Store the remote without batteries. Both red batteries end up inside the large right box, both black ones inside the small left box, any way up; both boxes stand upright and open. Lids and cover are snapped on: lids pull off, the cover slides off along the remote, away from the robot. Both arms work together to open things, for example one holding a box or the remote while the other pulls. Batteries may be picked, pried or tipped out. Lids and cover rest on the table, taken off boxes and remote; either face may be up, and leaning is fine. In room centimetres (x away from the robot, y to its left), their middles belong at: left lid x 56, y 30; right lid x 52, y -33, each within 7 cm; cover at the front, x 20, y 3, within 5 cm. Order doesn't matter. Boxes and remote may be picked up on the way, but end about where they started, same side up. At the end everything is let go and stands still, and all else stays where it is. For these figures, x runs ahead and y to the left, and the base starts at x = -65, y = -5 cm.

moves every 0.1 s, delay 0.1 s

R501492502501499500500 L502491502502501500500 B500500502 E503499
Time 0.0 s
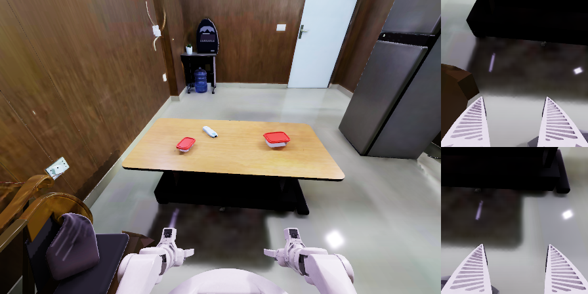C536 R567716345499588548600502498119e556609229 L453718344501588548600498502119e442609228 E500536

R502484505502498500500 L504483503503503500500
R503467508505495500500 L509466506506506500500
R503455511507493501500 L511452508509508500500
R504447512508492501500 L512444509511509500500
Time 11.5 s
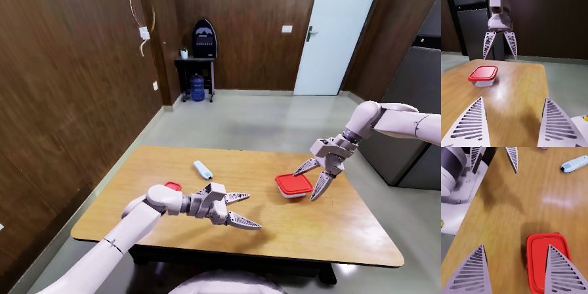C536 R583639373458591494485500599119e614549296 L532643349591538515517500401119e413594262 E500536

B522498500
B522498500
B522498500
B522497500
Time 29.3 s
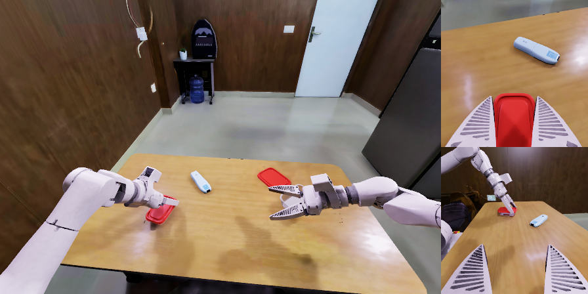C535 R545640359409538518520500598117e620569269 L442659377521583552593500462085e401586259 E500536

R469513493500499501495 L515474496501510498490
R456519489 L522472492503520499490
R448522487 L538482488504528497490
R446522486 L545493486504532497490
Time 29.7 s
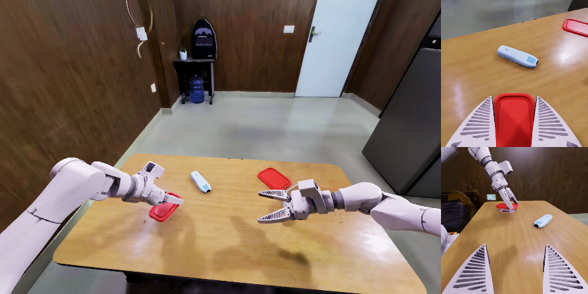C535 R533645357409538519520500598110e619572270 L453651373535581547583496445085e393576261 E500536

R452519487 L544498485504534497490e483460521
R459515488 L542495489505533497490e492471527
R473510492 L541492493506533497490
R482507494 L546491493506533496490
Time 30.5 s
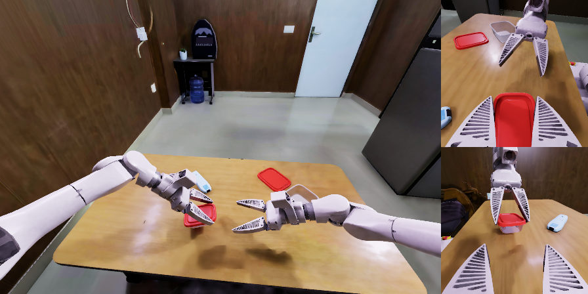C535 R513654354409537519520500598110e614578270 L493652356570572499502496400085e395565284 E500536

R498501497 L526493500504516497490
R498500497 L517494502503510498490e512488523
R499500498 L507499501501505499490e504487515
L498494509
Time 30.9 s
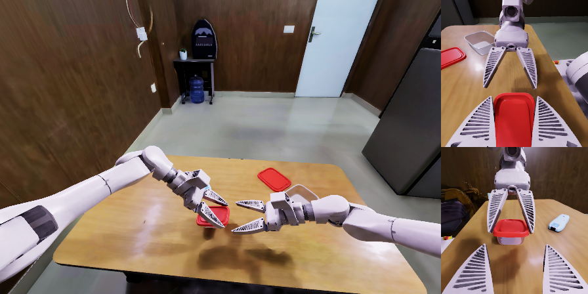C535 R513654353409537518519500598110e613578270 L504651353571569485481499402085e403565294 E500536

L497497506
hold
hold
hold
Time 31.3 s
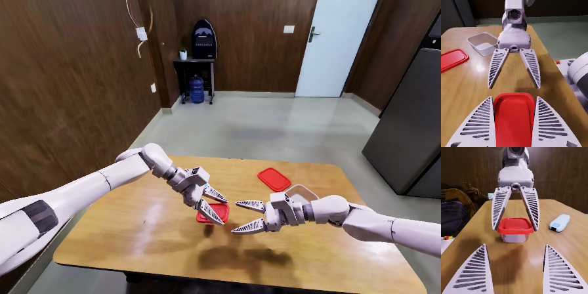C535 R513654353409537518519501598110e613578270 L503650355571569486481500402085e403563295 E500536

hold
R493501501
R486503502
R476504505500500499500
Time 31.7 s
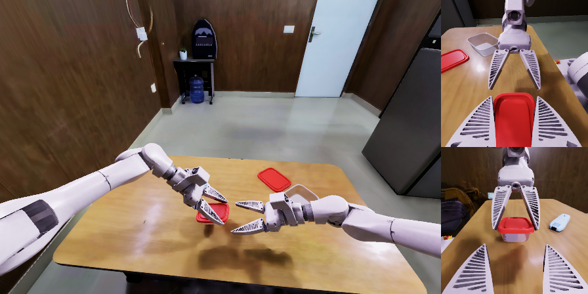C535 R511655353409538518519501598110e613578270 L503650355571569486481500402085e403563295 E500536

R470505507
R471502507
R477502505
R485502505
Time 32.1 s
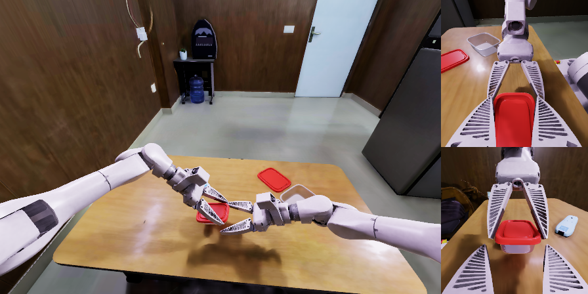C535 R501657354409538517519501598110e609581273 L503650355571569486481500402085e403563295 E500536

R488502505
R494501505500501500460
R498500504500501500460
R500500503500500500460
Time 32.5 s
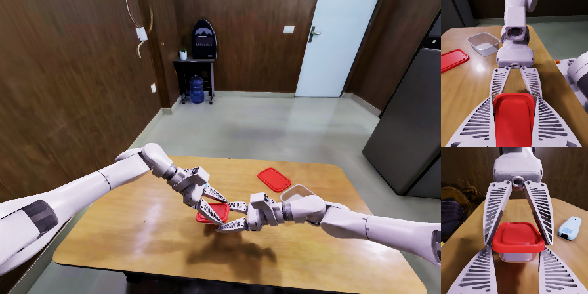C535 R497658355409538518519501598085e607582274 L503650355571569486481500402085e403563295 E500536

R500499501500500500460
R500499502500500500460
R500499501500500500460
hold
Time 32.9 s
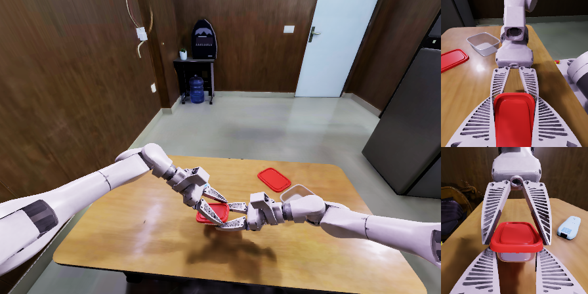C535 R497658355409538518520501598079e607582275 L503650355571569486481500402085e403563295 E500536

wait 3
L499497500500500498490
L498495500500500496490
L498493500499500494490
L497493499498500493490e499492504
L497493500499500494490e498489506
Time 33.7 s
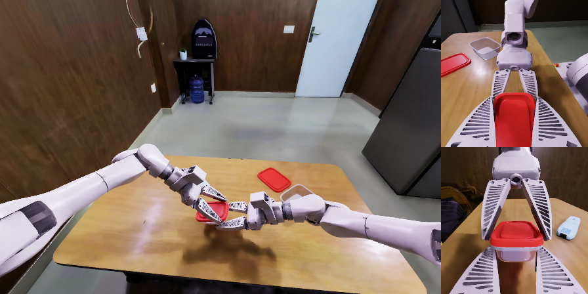C535 R497658355409539518519501598078e607582275 L503648355575564485481500402085e403563295 E500536

R500498501 L493490504500500496490
R500497502 L493486504
R499497502 L492483502
R499498501 L493482502
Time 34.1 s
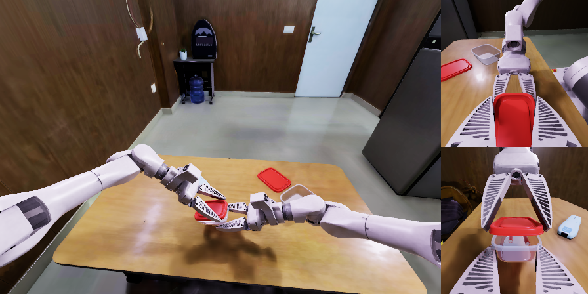C535 R498658355410539517519501598078e607582275 L501644355579560484480500402085e402559296 E500536

L494485501e492482502
L497492500e495486503
L496494505
L500497502
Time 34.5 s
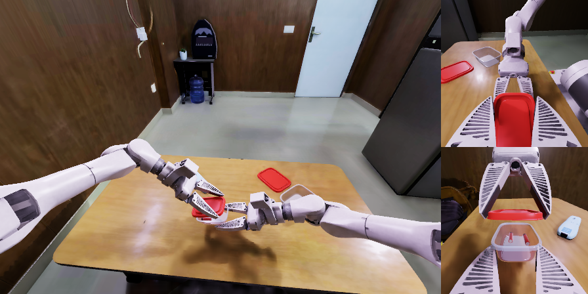C535 R497658355409539518519501598078e607582275 L499640355578560484480500402085e400555296 E500536

hold
hold
R509498501 L495499506500496500490
R517496501 L490498512500493500490
R535492502 L475500523498485502490
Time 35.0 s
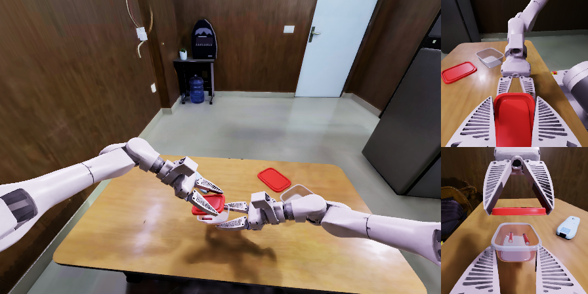C535 R499657356409539518519501598078e608581274 L498638357579560487484501401085e398554295 E500536

R550488503 L466500532497479503490
R559481508500503498490 L456502538496475504490
R559475512500506498490 L454503540496473504490
R555468514500507497490 L452503541496472504490
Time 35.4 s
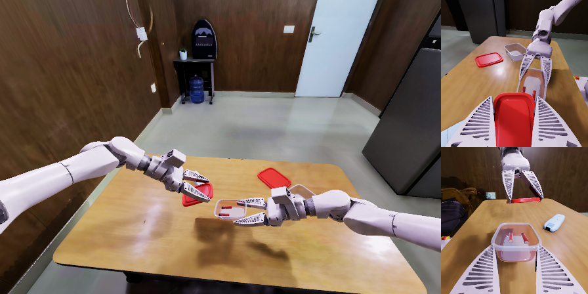C535 R518650357410539520522500598078e615575270 L486636373578562510514498401085e392550290 E500536

R553467514499508496490 L452503539495472504490
R553467516500508495490e524472479 L452503539495472504490
R556471517501508494490e520473479 L453502539496472504490
R559488506501507491490 L453504539496473503490
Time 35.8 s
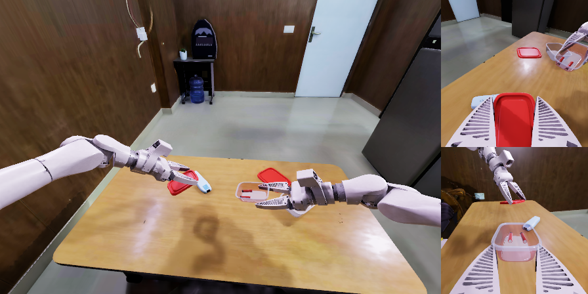C535 R538635365415542530532497595078e626564263 L467635392566566537553495415085e388547284 E500536

R562492508504507488490 L453506538496473503490
R565496511507506485490 L452510537496473503490
R566501510508504484490 L453514534496473503490
R565503510509504483490 L452519531496474503490
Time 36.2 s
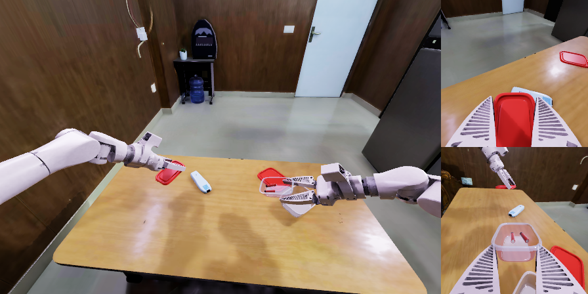C535 R562633367426554540538485591078e631554256 L448636410544570557581496442085e388547285 E500536

R566504511510504483490 L453521529495475503490
R569525494506505482490 L453523529496474502490
R576535488504505480490e500507471 L454520531497474502490
R576534489504505481490e500504475 L456523529496476502490
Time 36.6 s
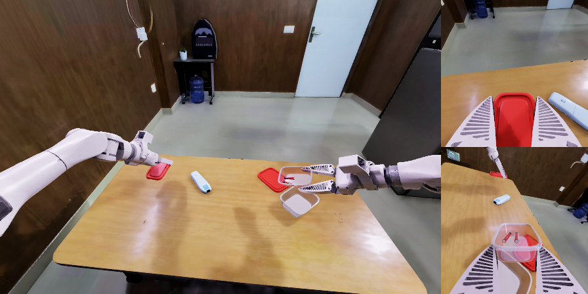C535 R582626376438559552537464586078e632552250 L426643423517574566597498477085e394552290 E500536

R569534488503505483490e500502479 L459523530497477501490
R542532484500504490490 L474527522498484501490e530512525
R521522487498502495490 L487531514499491501490e527511519
R511510494499500497490e497511494 L500532505499496499490
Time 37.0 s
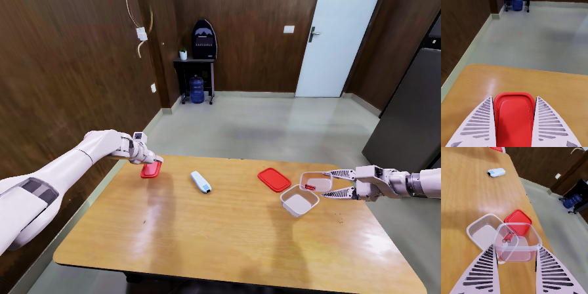C535 R603633374452565559534452581078e632553244 L411653433497576565600500505085e404557300 E500536

R506505497e495516495 L502525502
R503509495 L501517501
R503508495 L500514500
R503505497e495515496 L500509500
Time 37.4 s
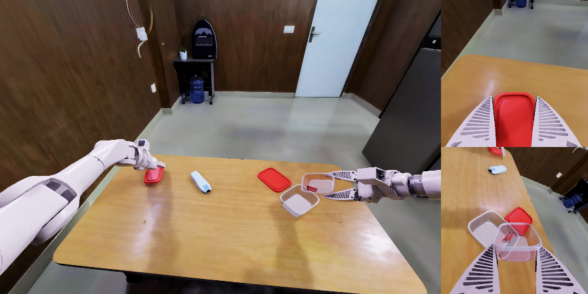C535 R604634374453566559533451581078e631557243 L411662434496576564600499507085e410559303 E500536

R503505497e493520495 L500505500
R500506497 L500503500
L500503500
R501498501 L500503500500501501526
